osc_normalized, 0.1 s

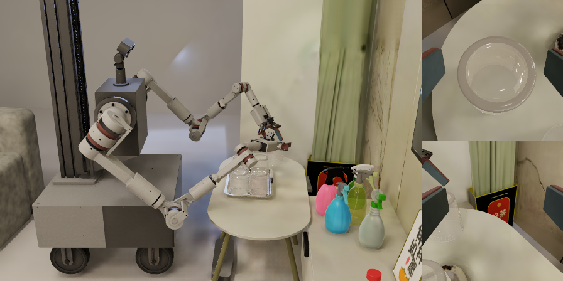R 742 -15 174, 62 75 -20, 77 -64 0, 76. L 745 171 106, 44 -50 -75, -75 -66 0, 77. Base. Camera 435 -1886 867, 0 94 -34, 100 0 0

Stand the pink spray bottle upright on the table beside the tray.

[0.000, 0.000, 0.000, 0.000, 0.000, 0.000, -1.00, -0.002, 0.004, 0.035, 0.000, 0.000, 0.000, -0.99, 0.000, 0.000, 0.000]
